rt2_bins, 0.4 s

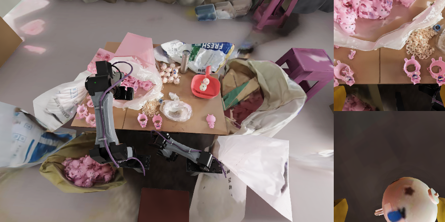R 156 -20 36, 42 -6 -91, -48 -86 -17, 84. L 271 264 717, 47 2 -88, 1 -100 -1, 93. Camera -156 12 1336, 49 1 -87, 6 -100 2

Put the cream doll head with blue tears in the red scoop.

0 128 128 128 129 128 128 57 128 128 128 128 128 128 0
